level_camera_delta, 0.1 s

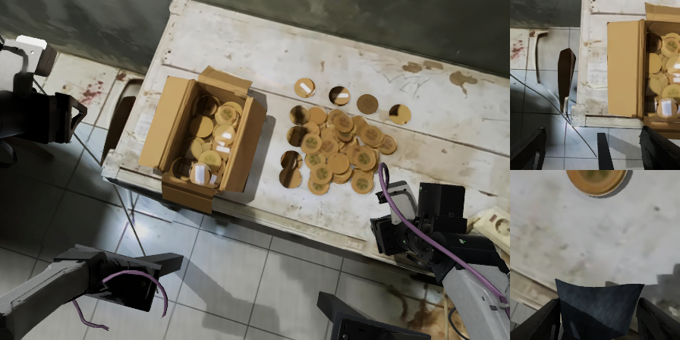R 280 720 31, -6 98 21, 97 1 23, 51. L -311 476 205, 12 88 47, 97 0 -24, 65. Camera 787, -1 98 21, 100 1 0

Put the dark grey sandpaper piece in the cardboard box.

R500499503501500500496 L500500500500500500499
